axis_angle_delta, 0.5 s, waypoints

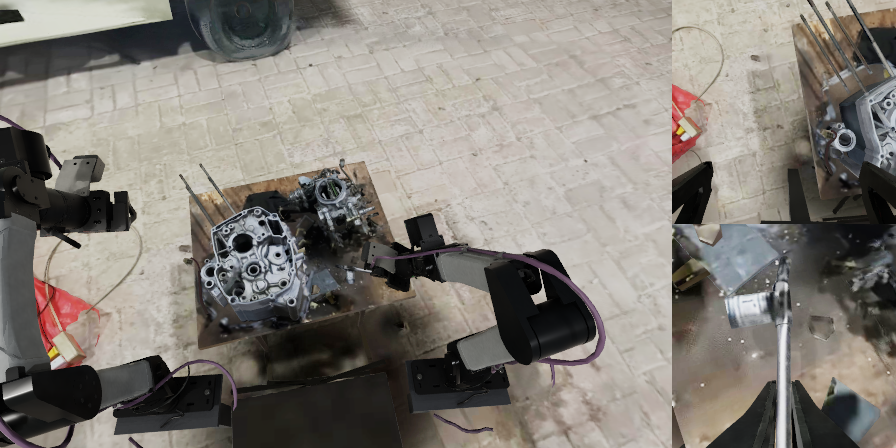R 248 -160 34, 25 58 -77, 96 -26 11, 9. L 271 360 303, 46 1 -89, 2 -100 0, 90. Camera -118 -36 872, 52 -4 -85, -7 -100 0

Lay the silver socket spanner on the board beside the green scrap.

right position: -1.4 -2.6 0.7; rotation: 0.11 -0.16 0.98 25.2; gripper: 0.0
left position: 0.0 0.0 0.0
